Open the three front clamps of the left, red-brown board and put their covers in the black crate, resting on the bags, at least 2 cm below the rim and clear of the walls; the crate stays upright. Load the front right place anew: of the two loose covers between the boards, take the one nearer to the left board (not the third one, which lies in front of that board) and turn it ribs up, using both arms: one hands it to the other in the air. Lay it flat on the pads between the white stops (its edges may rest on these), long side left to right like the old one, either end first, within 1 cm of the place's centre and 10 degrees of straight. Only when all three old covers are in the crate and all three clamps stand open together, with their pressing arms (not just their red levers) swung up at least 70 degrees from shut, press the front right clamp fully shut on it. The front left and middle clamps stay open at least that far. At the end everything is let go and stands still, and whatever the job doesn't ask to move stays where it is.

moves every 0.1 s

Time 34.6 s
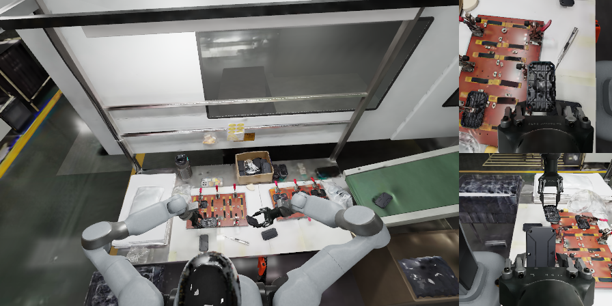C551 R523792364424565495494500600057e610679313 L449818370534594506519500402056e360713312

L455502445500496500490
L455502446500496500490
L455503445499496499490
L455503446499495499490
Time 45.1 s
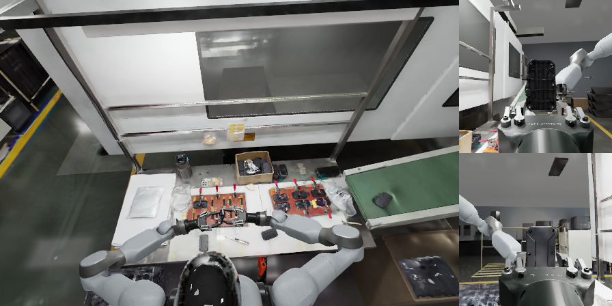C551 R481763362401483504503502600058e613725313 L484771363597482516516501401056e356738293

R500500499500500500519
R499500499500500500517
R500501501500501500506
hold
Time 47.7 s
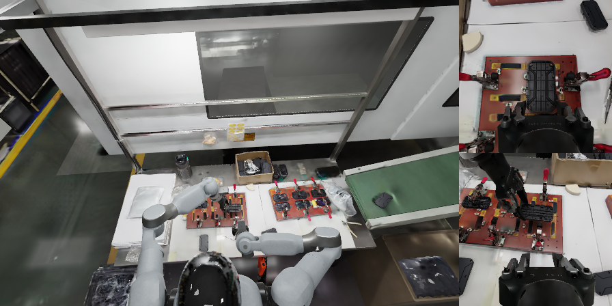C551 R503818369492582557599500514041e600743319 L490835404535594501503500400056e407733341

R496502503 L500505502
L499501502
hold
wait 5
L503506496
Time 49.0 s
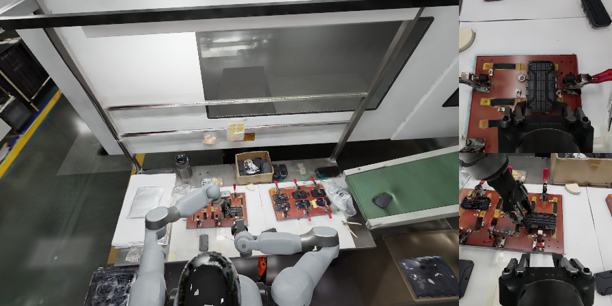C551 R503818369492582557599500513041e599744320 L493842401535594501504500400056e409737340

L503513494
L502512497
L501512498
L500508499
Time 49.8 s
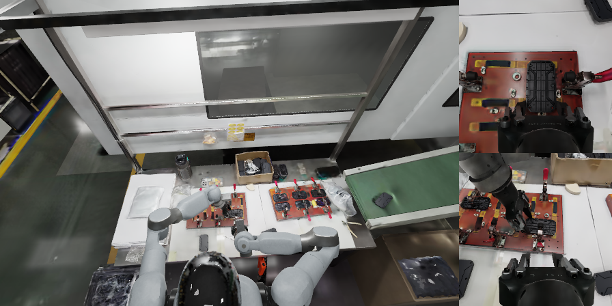C551 R503818369492582557599500513041e599744320 L493847400534594501504500400056e411738340

hold
L501499500500501500515
L500499500500501500515
L500500501500500500512
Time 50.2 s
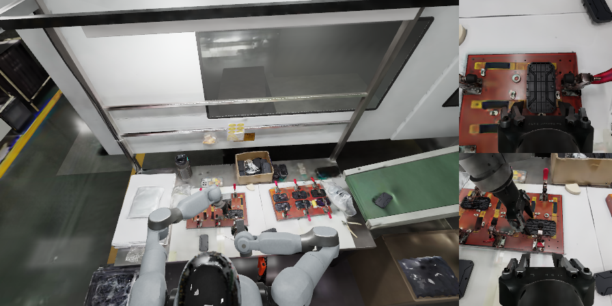C551 R503818369492582557599500513041e599744320 L494847400535594501503500400068e411738340

hold
hold
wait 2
L496491500
L493481499
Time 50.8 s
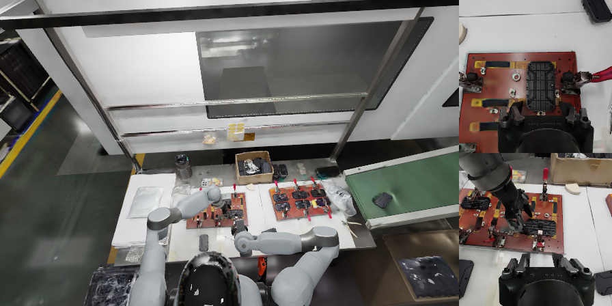C551 R503818369492582557599500513041e599744320 L492845400534594501503500400069e409737340

R500508507500500500494 L489469501
R499515514500500500494 L490462500
R500520516500500499492 L485450500
R500522515500500499495 L479443499
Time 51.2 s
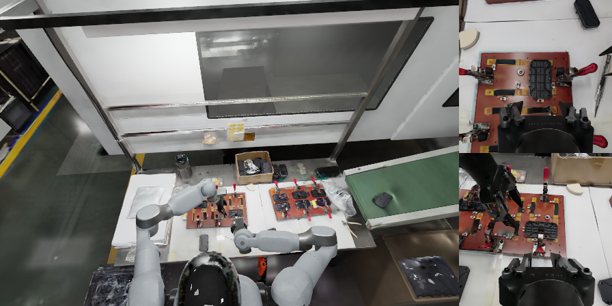C551 R502823375492582557599501513034e597745321 L485829400534594501504499400069e399728339

R500521512 L465451499500501500505
R501519510 L454464497500501500505
R500511505 L443479496500500500509
R501505501 L440487495500500500506
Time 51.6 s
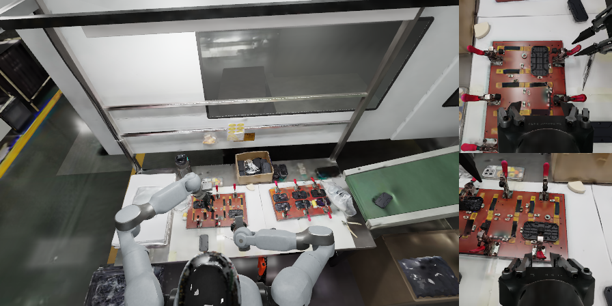C551 R502828378493582557599500512032e595747322 L465816399534594501504499400076e383719333

R500502498 L439489495500501500509
R500501498 L439489496501501500506
R500501498 L440489497501500500509
R500501498 L442489496500500500506
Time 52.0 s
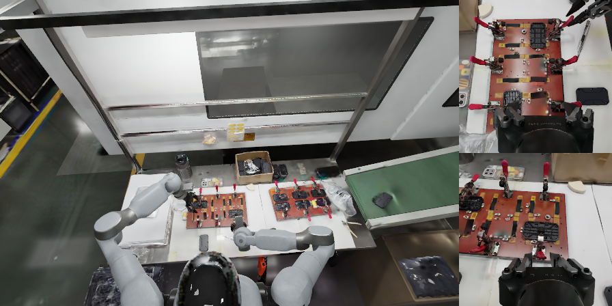C551 R502829378493582557599500513032e595747322 L440812397535594501503500400086e370714323

Re500495504 L456491498500500500506
Re500494504 L468494500
L485497499
L494499501
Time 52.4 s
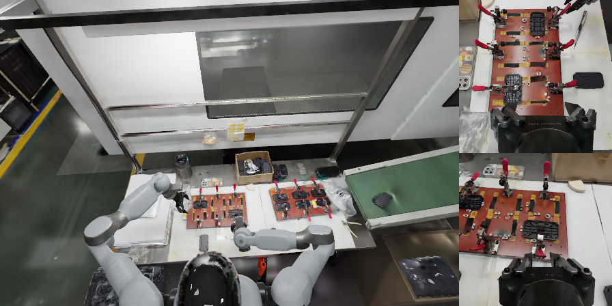C551 R502829378493582557599500513032e595746323 L429810396535594501504500400090e365712318

hold
hold
hold
hold
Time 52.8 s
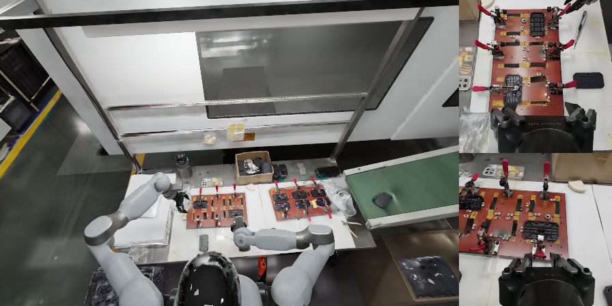C551 R502829378493582557599500513032e595746323 L429810396535594501503500400090e365712319

hold
R500500500500500500495
R500500500500500500495
R500500500500500500492
R500501500500500500492
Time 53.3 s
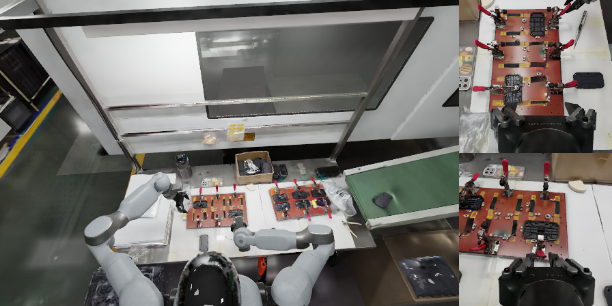C551 R502829378493582557599500513026e595745323 L429810396534594501503500400090e365712319

R500500500500500500492
R500500500500500500492
R500500501500500500492
R500500500500500500492
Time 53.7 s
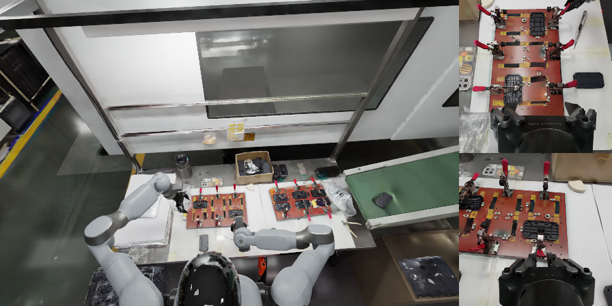C551 R502829378493582557599500513020e595745323 L429810396534594501503500400090e365712319

R499500500500500500495
R499500500500500500495
R499503493500500500506
R499506486
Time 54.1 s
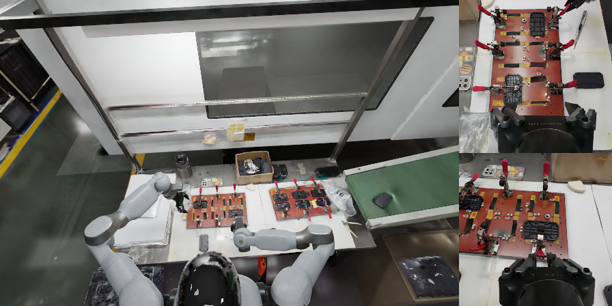C551 R502829377493581558599500512020e595746323 L429810396534594501503500400090e365712319

R498512481
R498516480
R497520483
R497523487
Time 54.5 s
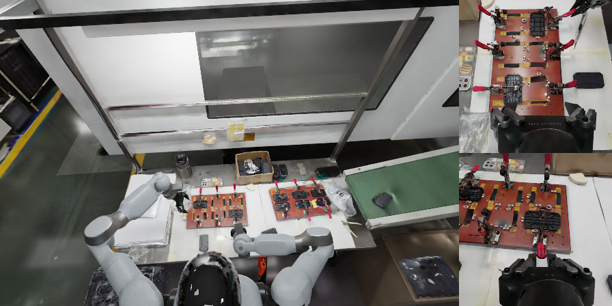C551 R501835372493581558599500512020e594749321 L429810396534594501503500400090e365712319

R497524492
R498523496
R499519500
R499515501
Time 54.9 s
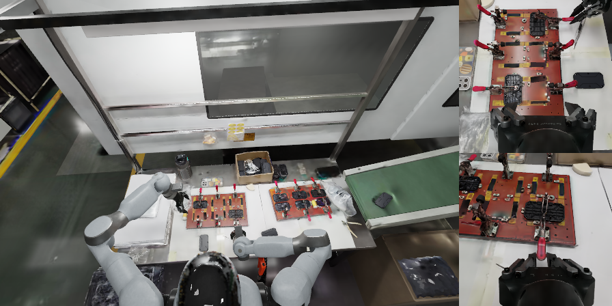C551 R501842371493582557599500513020e593752320 L429810396534594501503500400090e365712319

R499512501e499507495
R500510501e499507494
R500509501
R500509502
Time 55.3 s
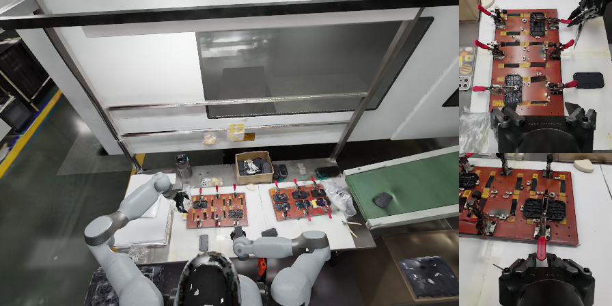C551 R501846372493582557599500513020e592754319 L429810396534594501503500400090e365712319

R500506501
R500504500
R500503499
R500503499
R500503499
R500503499
R500503499
R500503499
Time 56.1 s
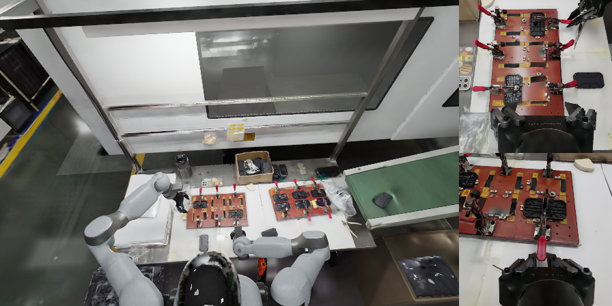C551 R501846373493582557599500513020e592754319 L429810396534594501503500400090e365712319

R500503499499500500516
R500502499499500500516
R501501499500500500513
R501500500500500500505
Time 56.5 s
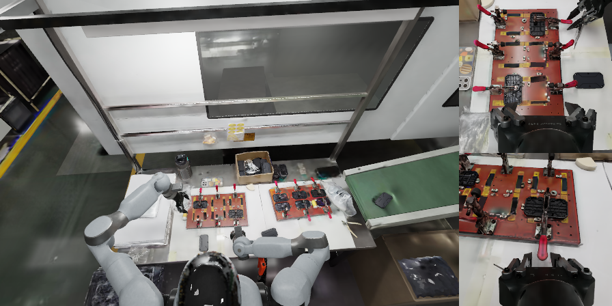C551 R500847372492582557599500513035e592754319 L429810396534594501503500400090e365712319

hold
hold
hold
hold
R501490493
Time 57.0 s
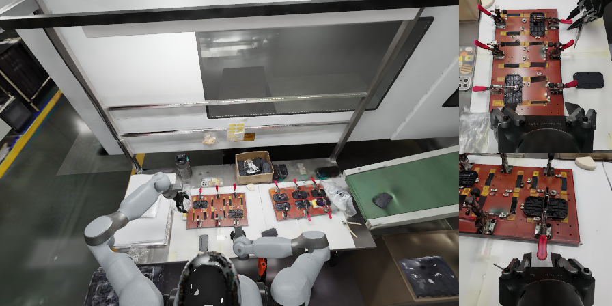C551 R501847372493582557599500513036e593753319 L429810396534594501503500400090e365712319

R502480486
R511464481500499501514
R522452480500499501514
R532447483501500500531e538473473
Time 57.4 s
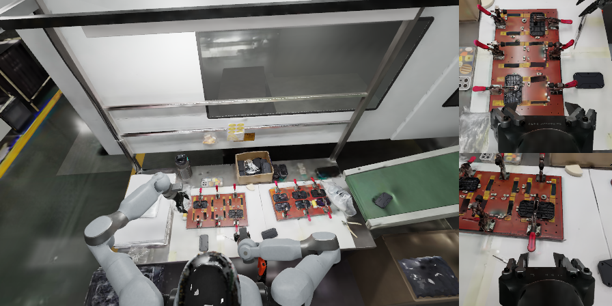C551 R508832365493582556599500513050e601747315 L429810396534594501503500400090e365712319

R534446485501500501524e539470467
R528459488500500501525
R520470492500500501514
R509484497501500500508
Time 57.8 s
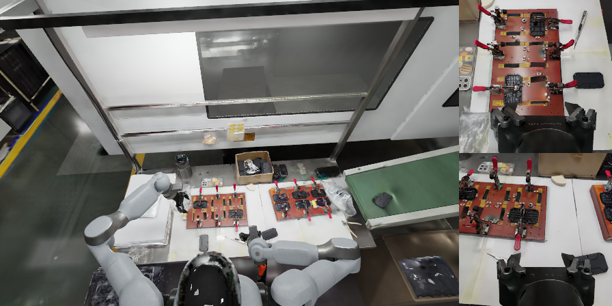C551 R519818361492582556599500513078e612737306 L429810396534594501503500400090e365712319

R503494500
hold
hold
hold
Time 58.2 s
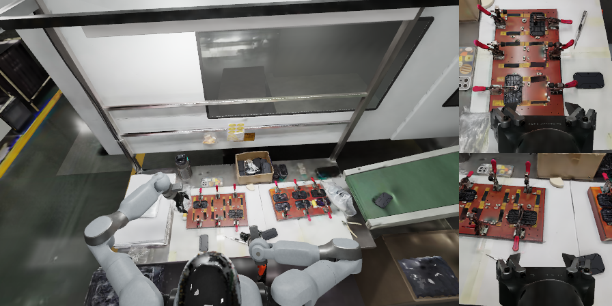C551 R519817361493582557599500513079e613737305 L429810396534594501503500400090e365712319

hold
hold
hold
hold
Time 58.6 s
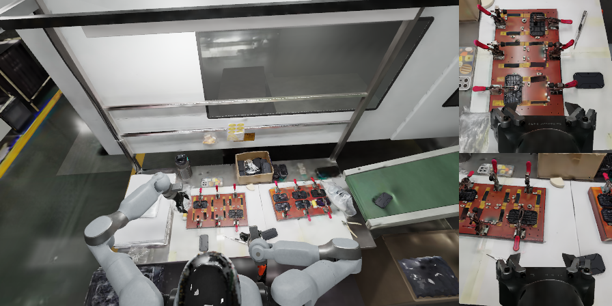C551 R519817361493582557599500513079e613737305 L429810396534594501503500400090e365712319

hold
hold
hold
hold
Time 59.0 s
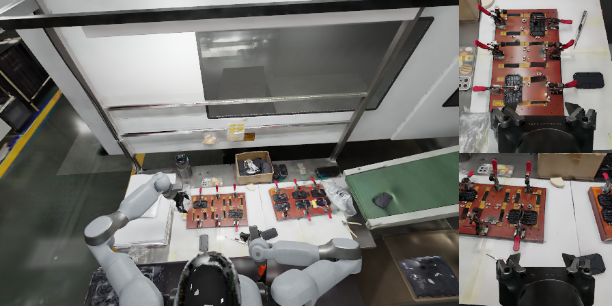C551 R519817361493582557599500513079e613737305 L429810396534594501503500400090e365712319

hold
hold
hold
hold
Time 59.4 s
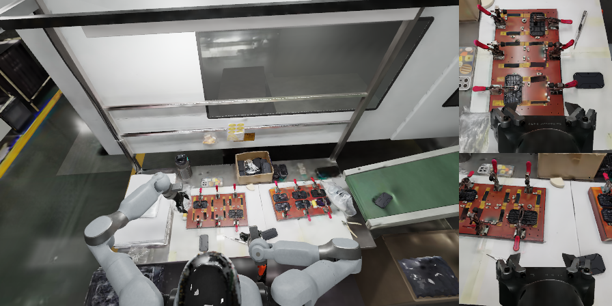C551 R519817361493582557599500513079e613737305 L429810396534594501503500400090e365712319

done
